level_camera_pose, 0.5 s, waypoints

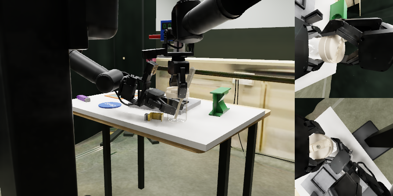R 107 181 896, 0 100 0, -19 0 98, 83. L 109 232 894, 85 31 -43, -45 0 -89, 71. Camera 276, 0 21 98, 100 0 0
R527545474500600500481500598083 L527558474585531457455500411071

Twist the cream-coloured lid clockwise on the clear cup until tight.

R529525476499598521482479596068 L529538478584540464454519413056
